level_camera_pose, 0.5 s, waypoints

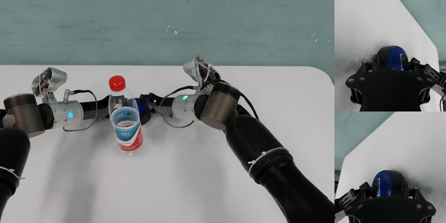R -69 537 533, -62 53 58, 66 75 3, 41. L -153 538 531, 58 53 62, 66 -75 2, 41. Camera 578, -3 73 69, 100 4 0
R483634383438553558566575503041 L462634383558553562566425502041

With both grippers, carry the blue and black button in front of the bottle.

R480635382438553558566575503041 L465635381558553562566425502041
